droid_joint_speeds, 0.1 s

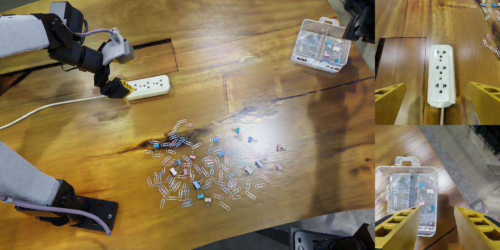R joints -6 128 107 -41 3 7, 544 -377 92, 47 -10 -88, -23 -97 -1, 49. L joints 7 107 69 -42 39 73, 374 252 73, 22 -60 -77, -94 -35 1, 94. Camera 48 -1 563, 36 12 -92, 15 -99 -7

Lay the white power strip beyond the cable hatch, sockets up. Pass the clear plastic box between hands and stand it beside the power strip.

[0.01, 0.00, 0.00, 0.00, 0.00, 0.00, 0.48, -0.02, 0.05, -0.06, 0.15, -0.01, -0.02, 0.00]
